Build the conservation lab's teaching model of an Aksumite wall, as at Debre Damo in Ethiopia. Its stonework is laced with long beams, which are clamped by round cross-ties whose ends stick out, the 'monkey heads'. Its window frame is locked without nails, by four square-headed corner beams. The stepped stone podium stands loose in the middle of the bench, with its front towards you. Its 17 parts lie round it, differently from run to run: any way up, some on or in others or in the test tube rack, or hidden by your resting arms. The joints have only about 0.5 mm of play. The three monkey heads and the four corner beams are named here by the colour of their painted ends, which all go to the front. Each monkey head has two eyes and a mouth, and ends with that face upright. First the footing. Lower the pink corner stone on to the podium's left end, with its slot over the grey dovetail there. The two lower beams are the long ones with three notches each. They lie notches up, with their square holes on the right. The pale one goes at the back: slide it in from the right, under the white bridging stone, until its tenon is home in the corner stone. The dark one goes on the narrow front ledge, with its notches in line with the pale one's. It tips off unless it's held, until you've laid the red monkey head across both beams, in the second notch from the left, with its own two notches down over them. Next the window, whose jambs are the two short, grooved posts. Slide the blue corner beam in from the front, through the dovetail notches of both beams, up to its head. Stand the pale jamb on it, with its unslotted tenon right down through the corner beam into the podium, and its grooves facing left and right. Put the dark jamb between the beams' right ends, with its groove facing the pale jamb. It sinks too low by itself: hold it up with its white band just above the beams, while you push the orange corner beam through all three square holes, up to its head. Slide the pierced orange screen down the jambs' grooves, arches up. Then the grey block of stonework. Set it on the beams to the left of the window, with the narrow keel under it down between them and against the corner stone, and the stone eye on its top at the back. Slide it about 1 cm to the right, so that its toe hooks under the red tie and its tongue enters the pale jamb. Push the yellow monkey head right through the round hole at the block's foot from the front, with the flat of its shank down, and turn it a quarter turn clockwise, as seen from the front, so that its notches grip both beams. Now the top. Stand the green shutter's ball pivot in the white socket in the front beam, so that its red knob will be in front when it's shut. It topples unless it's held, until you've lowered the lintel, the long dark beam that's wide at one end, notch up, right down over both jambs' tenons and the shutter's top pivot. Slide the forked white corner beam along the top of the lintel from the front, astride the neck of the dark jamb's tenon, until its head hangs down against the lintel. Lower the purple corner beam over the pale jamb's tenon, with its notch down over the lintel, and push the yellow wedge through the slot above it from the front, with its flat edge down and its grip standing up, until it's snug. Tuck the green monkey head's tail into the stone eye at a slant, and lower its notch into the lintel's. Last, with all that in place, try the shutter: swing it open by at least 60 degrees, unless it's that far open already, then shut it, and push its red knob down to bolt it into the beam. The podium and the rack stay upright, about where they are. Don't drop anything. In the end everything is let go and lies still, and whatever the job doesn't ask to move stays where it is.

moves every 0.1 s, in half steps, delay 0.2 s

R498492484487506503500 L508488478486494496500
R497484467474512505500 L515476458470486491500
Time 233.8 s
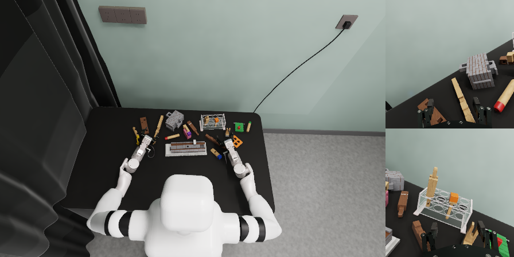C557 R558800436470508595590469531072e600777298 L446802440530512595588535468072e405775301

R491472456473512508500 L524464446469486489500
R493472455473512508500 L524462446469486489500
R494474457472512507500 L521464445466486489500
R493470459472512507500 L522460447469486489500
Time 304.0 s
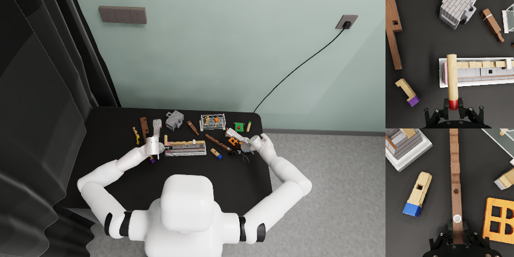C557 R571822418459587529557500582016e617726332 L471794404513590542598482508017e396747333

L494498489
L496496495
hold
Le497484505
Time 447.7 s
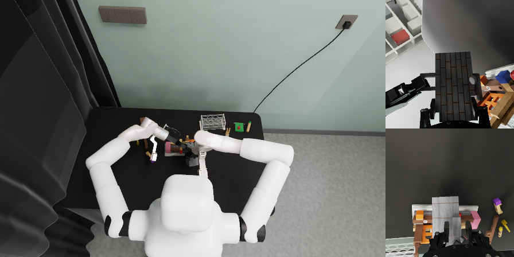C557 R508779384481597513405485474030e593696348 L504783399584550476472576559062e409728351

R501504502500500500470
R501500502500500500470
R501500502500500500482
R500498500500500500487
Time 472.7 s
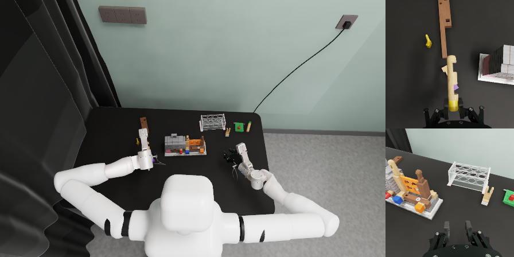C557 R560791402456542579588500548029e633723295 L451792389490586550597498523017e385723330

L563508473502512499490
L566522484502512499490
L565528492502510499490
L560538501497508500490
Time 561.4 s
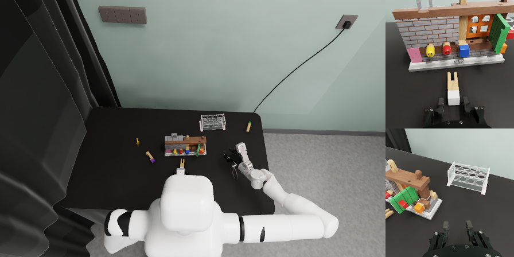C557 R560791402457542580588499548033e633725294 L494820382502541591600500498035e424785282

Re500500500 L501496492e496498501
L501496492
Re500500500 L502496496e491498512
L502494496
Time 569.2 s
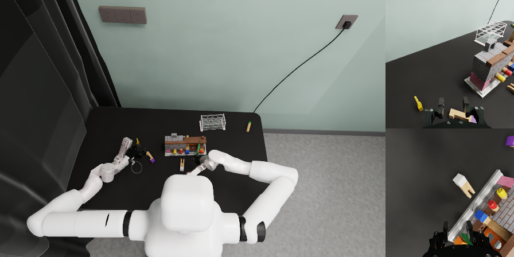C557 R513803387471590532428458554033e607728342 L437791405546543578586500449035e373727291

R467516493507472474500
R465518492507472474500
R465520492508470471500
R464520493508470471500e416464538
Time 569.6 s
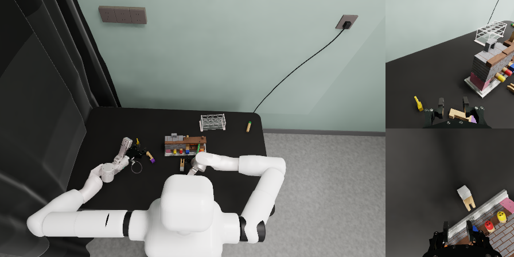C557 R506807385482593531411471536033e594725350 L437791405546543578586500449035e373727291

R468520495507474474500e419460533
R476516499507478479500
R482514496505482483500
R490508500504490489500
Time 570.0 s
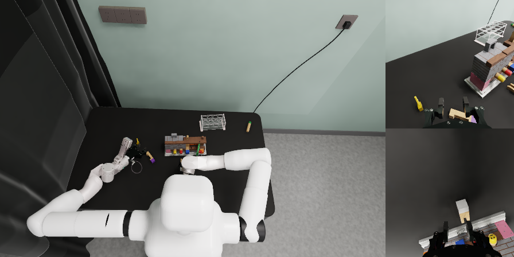C557 R499810383492594532402486517033e580720357 L437791405546543578586500449035e373727291

R490506500503492490500e462468507
R491508502503490490500e458464508
R491506505505488491500
R493508501504490489500
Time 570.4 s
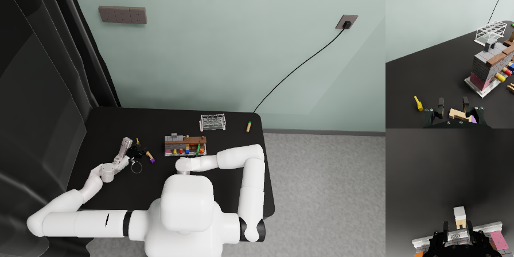C557 R497812382496594533401492511033e573718358 L437791405546543578586500449035e373727291

R490508500504490489500
R490506500503492490500
R496502501502496496500e477484500
Re487484500
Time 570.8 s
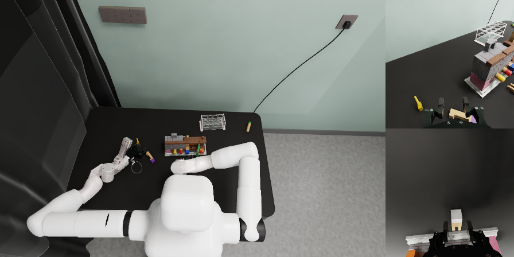C557 R495814381500594535400499503033e566715359 L437791405546543578586500449035e373727291

R504498505
hold
hold
hold
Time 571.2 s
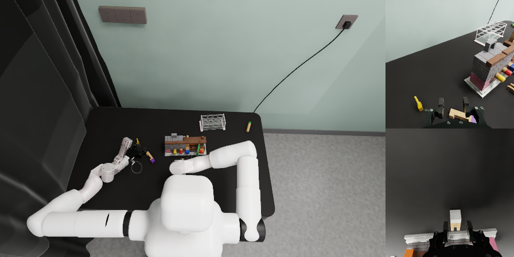C557 R495814382500594535400500502033e564714359 L437791405546543578586500449035e373727291

R502514506
R503524510
R505524509
R502520506
R502516506
R502516506
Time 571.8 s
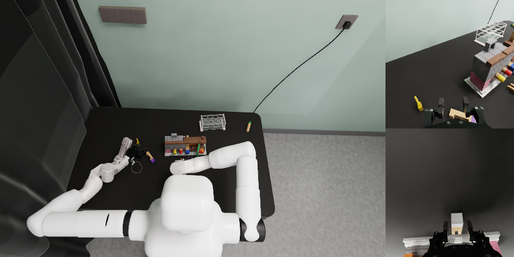C557 R495817383500593536400500502033e564715359 L437791405546543578586500449035e373727291

R501512504
R500512503
R501514504
R501516504
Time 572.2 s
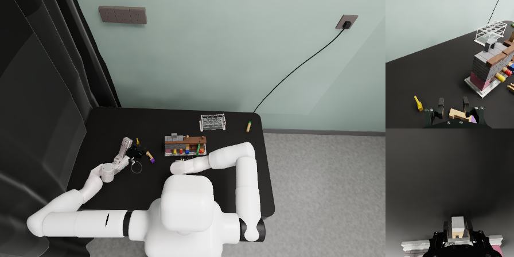C557 R495820384500593536400500502033e563717359 L437791405546543578586500449035e373727291

R501510504499500498467
R498504501499500498467
R500500500500500500479
R500500500500500500479
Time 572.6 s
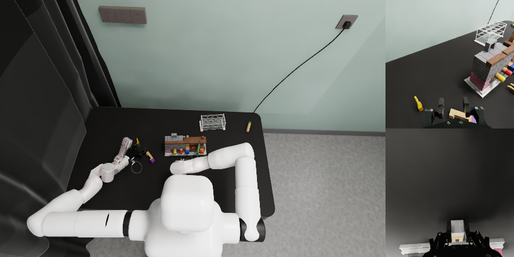C557 R495822385501593535400500502022e563718359 L437791405546543578586500449035e373727291

R500502500500500500479
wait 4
R500482497
R501462494
R506440495
R512428499503498500490
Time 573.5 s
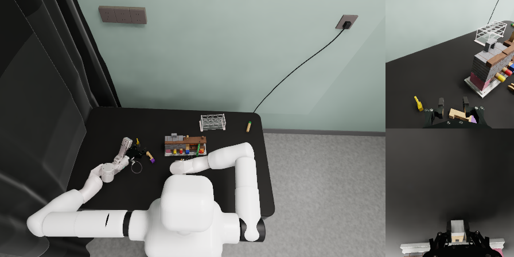C557 R496820384501594535400501502022e563717359 L437791405546543578586500449035e373727291

R528414506506498501490
R537404512507496502490
R550406522510496503490
R558410528511496501490e559414469
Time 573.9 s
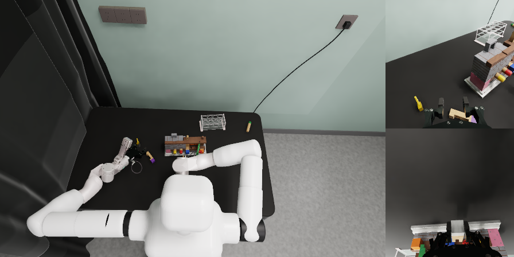C557 R501804384501593537400501501022e571706357 L437791405546543578586500449035e373727291

R563416534511496501490e560416460
R569418542513494500490
R566438542513496500490
R555458538510498500490
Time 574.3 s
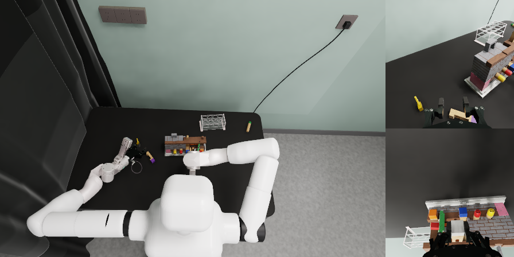C557 R513788390498590543400500497022e584693351 L437791405546543578586500449035e373727291

R545474528507498499490
R532480521
R522498515503498500490e513488487
R516510518e506496495
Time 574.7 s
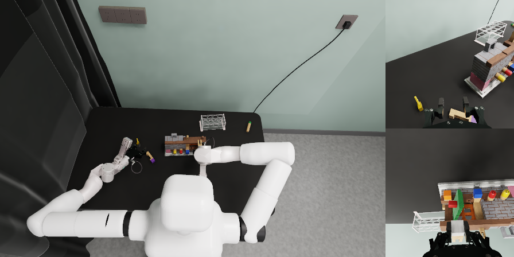C557 R522782396498588548400500495022e592689346 L437791405546543578586500449035e373727291

R518514516504498499490
R513512513
R511512507
R505512503
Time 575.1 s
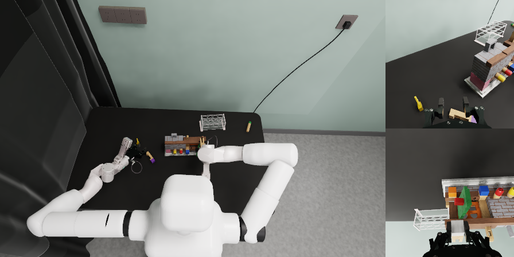C557 R525784400497586550400500494022e594689345 L437791405546543578586500449035e373727291

R502512503
R500514500
R500512500
R500506500
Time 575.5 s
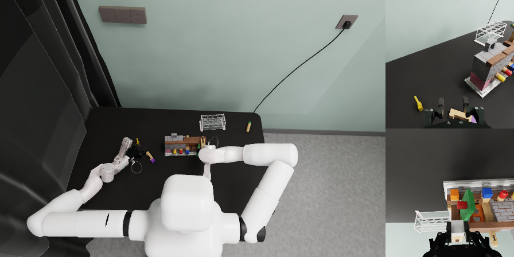C557 R526787400497586550400500494022e594690345 L437791405546543578586500449035e373727291

hold
hold
hold
R500502503501500502509
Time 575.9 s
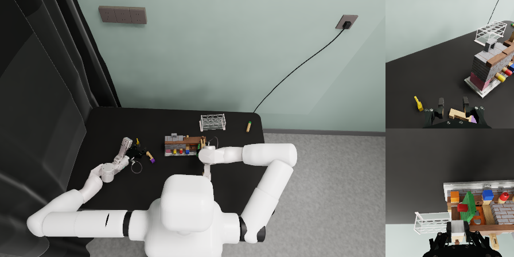C557 R526788400497587550400500494022e594691346 L437791405546543578586500449035e373727291

R500506503
R501510502
R501510502
R499506506
R500502510
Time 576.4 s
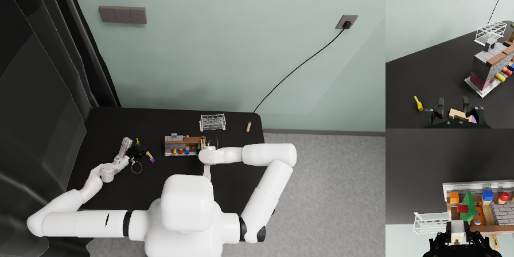C557 R526789401496586551400499494022e594691346 L437791405546543578586500449035e373727291

R500500513
R500500513e502512503
R499500511e502512503
R497500512
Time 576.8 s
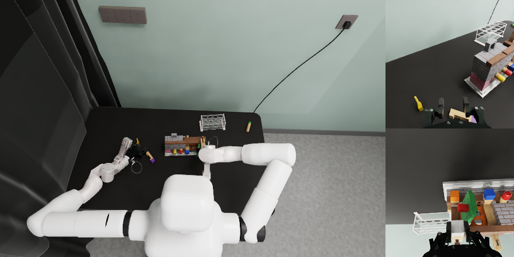C557 R526789403496586551400499494022e594692347 L437791405546543578586500449035e373727291

R499500508
hold
hold
hold
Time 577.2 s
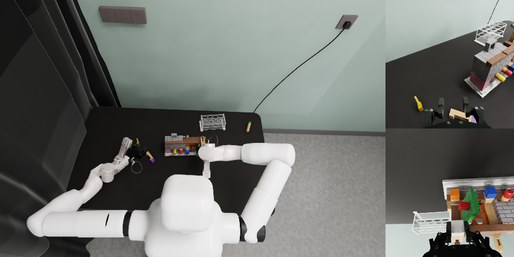C557 R526789405496586551400499494022e594693347 L437791405546543578586500449035e373727291

R499498508
R500498516
R499500511
R497500510
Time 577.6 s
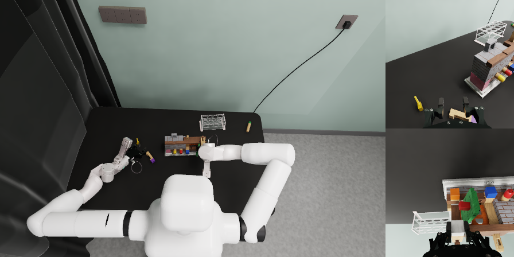C557 R526789406496586550400499494022e593694347 L437791405546543578586500449035e373727291

R497500512
R500498513
R499498511
R498500514
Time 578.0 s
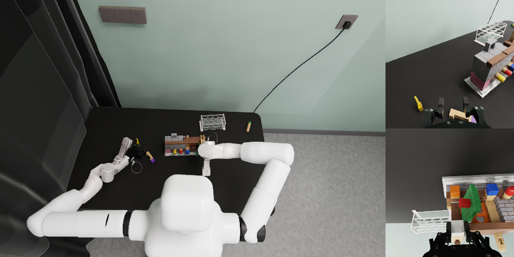C557 R525789408496586550400499494022e593694348 L437791405546543578586500449035e373727291

R497500512
R498500507
hold
hold
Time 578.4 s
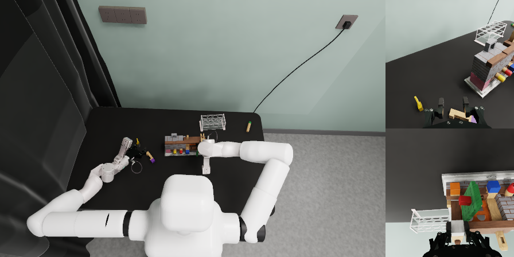C557 R525789410496586551400499494022e592694348 L437791405546543578586500449035e373727291

hold
R500500500498500501514
R500500500498500501511
R500498500500500500507
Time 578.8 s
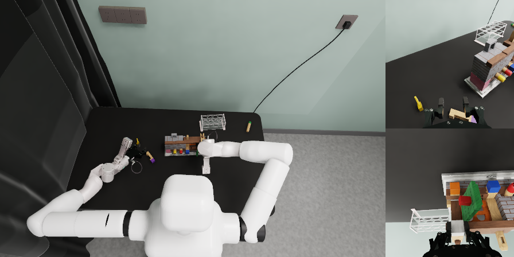C557 R525789411496586550400499494026e592694348 L437791405546543578586500449035e373727291

hold
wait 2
R501488492
R502474483
R502466483
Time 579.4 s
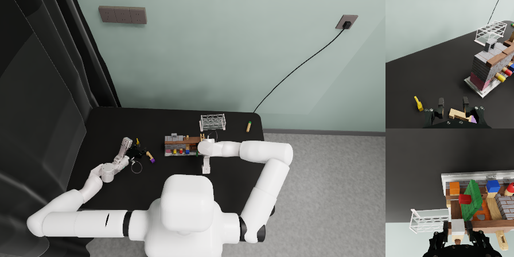C557 R525789410496586550400499494033e592694348 L437791405546543578586500449035e373727291

R500464484
R500478490
R500490497
hold
